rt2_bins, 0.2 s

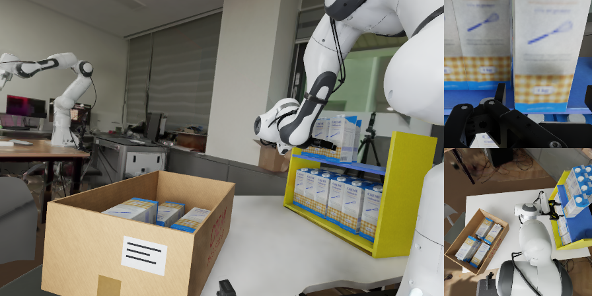R 641 -320 350, 7 -99 -13, -100 -7 -1, 87. Camera -176 382 359, 96 -29 -7, -28 -95 12

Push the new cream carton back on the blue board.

0 129 128 120 135 128 128 116
